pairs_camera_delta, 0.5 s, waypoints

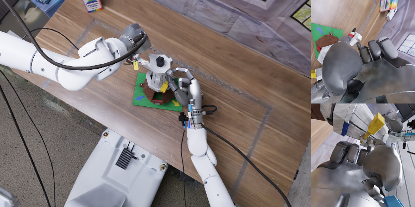R 54 -107 713, -84 -54 -3, -53 83 -20, 11, tips -32 -156 233, -32 -175 235, -13 -152 139, 9 -147 136, 26 -157 126. L -83 -187 731, -35 -1 94, 54 -82 19, 25, tips -35 141 237, -34 174 236, -12 143 142, 9 141 144, 23 151 131. Camera 956, 0 -23 -97

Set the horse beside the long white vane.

R: position x=+0 y=+0 z=-1 rotation rx=+0.4 ry=-0.6 rz=-0.1 grip=-11 index index_x=+0 index_y=+0 index_z=+0 | L: position x=+14 y=+10 z=-58 rotation rx=+0.3 ry=+2.8 rz=+10.9 grip=+3 thumb thumb_x=+0 thumb_y=+1 thumb_z=+0 index index_x=+0 index_y=-1 index_z=+0 middle middle_x=+0 middle_y=+0 middle_z=+0
